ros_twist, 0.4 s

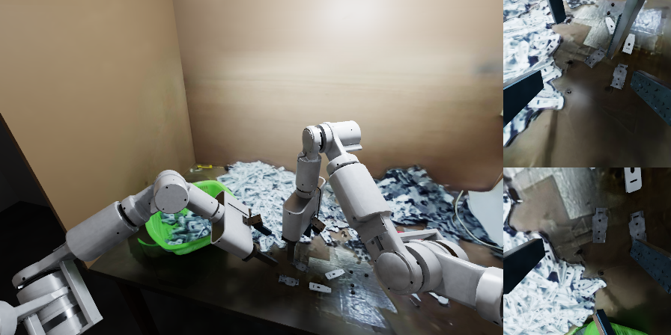R 506 -121 64, 1 -1 -100, -82 58 -1, 94. L 494 -36 74, 7 -70 -71, -100 -9 -1, 94. Base. Camera 51 6 590, 86 0 -52, -1 -100 -2

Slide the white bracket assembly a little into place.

right_twist: {linear: {x: -0.005, y: 0.010, z: -0.015}, angular: {x: 0.00, y: 0.01, z: -0.02}}
right_gripper: {position: 0.053}
left_twist: {linear: {x: -0.011, y: -0.008, z: 0.016}, angular: {x: -0.02, y: -0.01, z: -0.01}}
left_gripper: {position: 0.054}
cmd_vel: {linear: {x: 0.000, y: -0.001}, angular: {z: 0.002}}
